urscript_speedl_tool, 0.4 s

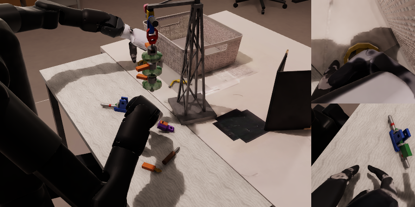R -86 625 796, -53 80 27, 45 0 89, 18, tips 6 98 169, 8 139 178, -12 101 122, -23 102 121, -37 101 123. L -47 661 1239, 2 100 -2, 100 -2 -4, 88, tips 29 84 164, 28 191 165, 30 111 106, 50 114 101, 65 118 97. Camera 683, -1 58 82, 100 1 0

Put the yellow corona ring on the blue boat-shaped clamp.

speedl(in_tool([0.000, 0.000, 0.000, 0.00, 0.00, 0.00]), a=5) # right
rq_move(187) # right
set_thumb([0.000, 0.000, 0.000]) # right
set_index([0.000, 0.000, 0.000]) # right
set_middle([0.000, 0.000, 0.000]) # right
set_ring([0.000, 0.000, 0.000]) # right
set_little([0.000, 0.000, 0.000]) # right
speedl(in_tool([0.000, -0.003, 0.025, 0.02, 0.01, 0.02]), a=5) # left
rq_move(42) # left
set_thumb([0.000, 0.000, 0.000]) # left
set_index([0.000, 0.000, 0.000]) # left
set_middle([0.000, 0.000, 0.000]) # left
set_ring([0.000, 0.000, 0.000]) # left
set_little([0.000, 0.000, 0.000]) # left
